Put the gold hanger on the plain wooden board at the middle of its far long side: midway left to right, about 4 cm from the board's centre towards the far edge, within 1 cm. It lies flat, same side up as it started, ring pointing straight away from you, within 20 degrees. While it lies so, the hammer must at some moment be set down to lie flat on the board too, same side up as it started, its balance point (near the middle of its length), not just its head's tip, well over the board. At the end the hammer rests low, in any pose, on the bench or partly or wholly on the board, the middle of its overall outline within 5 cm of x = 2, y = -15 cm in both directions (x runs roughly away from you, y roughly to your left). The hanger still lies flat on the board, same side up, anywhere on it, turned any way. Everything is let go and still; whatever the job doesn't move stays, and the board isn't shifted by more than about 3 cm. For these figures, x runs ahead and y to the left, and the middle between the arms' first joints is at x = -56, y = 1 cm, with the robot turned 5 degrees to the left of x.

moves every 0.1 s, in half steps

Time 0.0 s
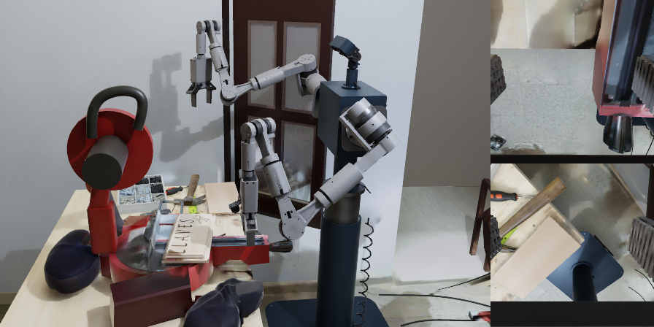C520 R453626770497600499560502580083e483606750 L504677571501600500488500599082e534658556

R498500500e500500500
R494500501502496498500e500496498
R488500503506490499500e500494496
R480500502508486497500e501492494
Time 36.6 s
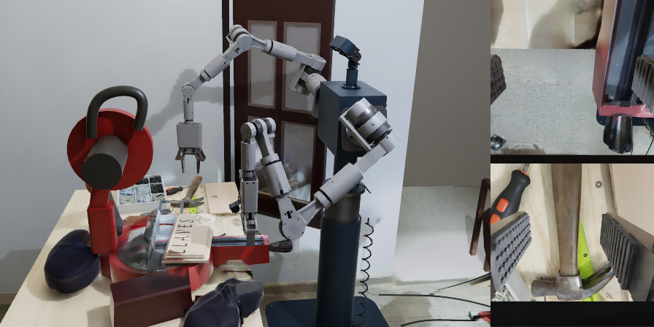C520 R444684727499600501599501489050e497553744 L504677571501600500488500599082e534658556

done
